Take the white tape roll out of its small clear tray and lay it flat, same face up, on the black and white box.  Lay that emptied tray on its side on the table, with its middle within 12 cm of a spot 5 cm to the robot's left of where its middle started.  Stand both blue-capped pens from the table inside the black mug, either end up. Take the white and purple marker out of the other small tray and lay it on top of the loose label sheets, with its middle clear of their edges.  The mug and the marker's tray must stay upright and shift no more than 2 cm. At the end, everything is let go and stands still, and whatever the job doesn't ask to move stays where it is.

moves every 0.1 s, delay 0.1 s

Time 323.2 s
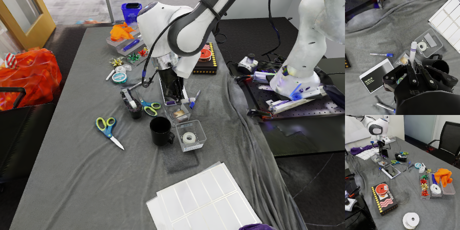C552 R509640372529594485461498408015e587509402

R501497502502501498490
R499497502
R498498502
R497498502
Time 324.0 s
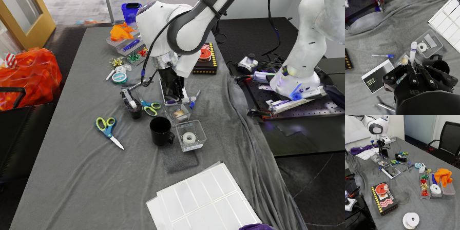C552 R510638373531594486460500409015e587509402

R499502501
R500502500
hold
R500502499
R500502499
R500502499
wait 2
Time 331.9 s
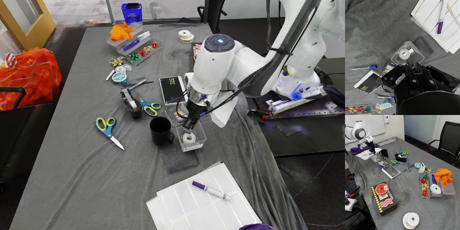C552 R518646343488599496449491415025e599504390

R497501498
R497500497
R497500497
R498500498
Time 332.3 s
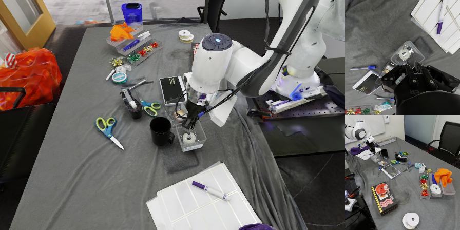C552 R518646343489599495449490414025e598504390

hold
hold
hold
hold
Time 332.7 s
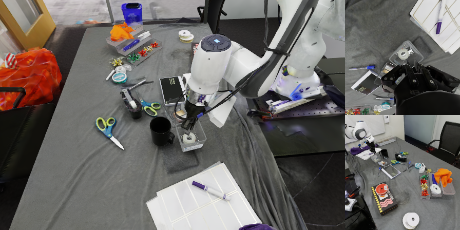C552 R517646342489599495449490414025e598505390

hold
hold
hold
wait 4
R500503501
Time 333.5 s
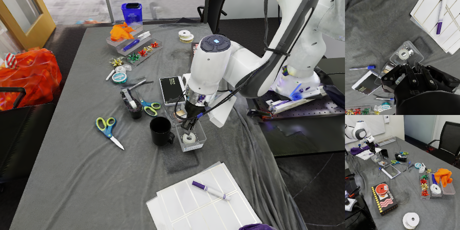C552 R517647342489599495449490414025e597505390

R500508501499500501500
R499519501
R499531501498499502500
R497539501498499502500
R497544500498499502500
R496539500498499502500
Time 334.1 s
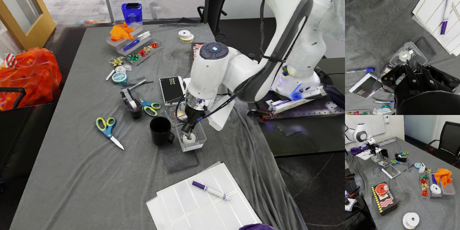C552 R518653343490599495449491414025e594508388

R495532498498499502500
R493523497498499503500
R493517497498499503500
R494514497498500503500
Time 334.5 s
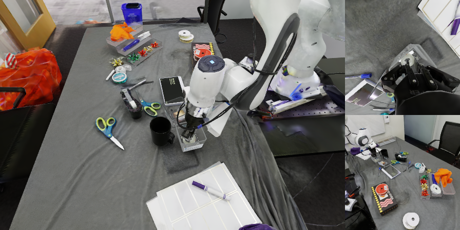C552 R518662344490599495450491414025e589512386

R494513498498500503500
R494511498498500503500
R495510498
R496508499
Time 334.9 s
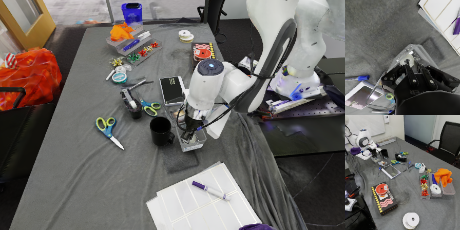C552 R518665343490599494450490414025e588514385

R497508499
R497508499499500502475
R497508499499500502475
R498508500499500501479
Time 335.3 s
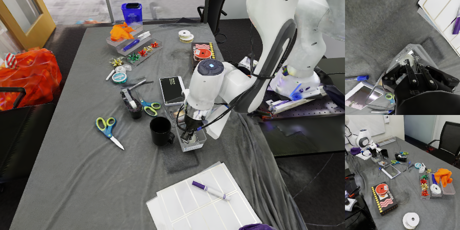C552 R517664343489599494450489414016e588514385

R500509501500499501489
R500509500
R501508500
R501502500
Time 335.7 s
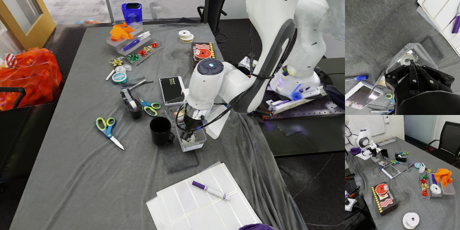C552 R517664343489599493450489414000e588514385

R501496499
R501481498
R501465496
R502450495
R504438495
R507442496
R510451498
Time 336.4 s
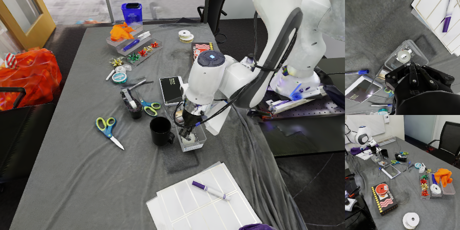C552 R515657342487599493450488414000e591511387

R512468501
R513481503
R513490504
R513492503
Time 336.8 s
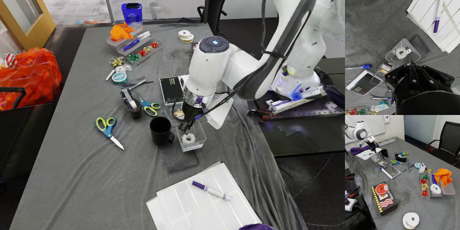C552 R514647340487599493451487414000e596506389

R512492503
R510491502
R509491501
R507492501
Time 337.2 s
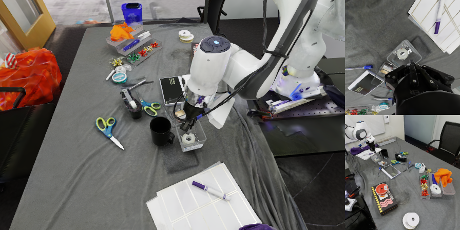C552 R516647341488599493451488414000e597506390

R504495501
R502498501
hold
R499502500
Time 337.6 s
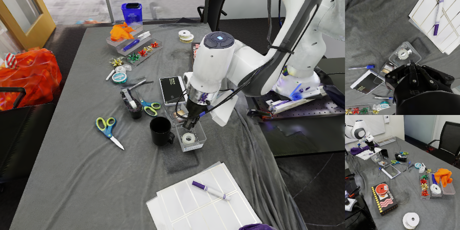C552 R518644341488599493451488414000e599504391

R498502500
R498502500
R498502499
R498502499
R498502499
R498502499
R498502499
R497505500499501500514
R497507500499501501506
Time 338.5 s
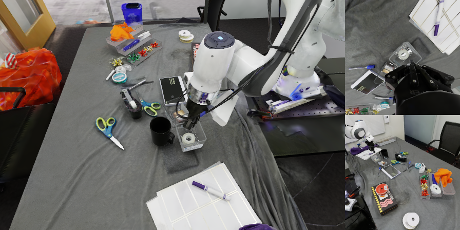C552 R518645341488599493451488414002e599504391

R495515501498500502517
R494521502498500504509
R493528502498500504516
R494533503498500504507
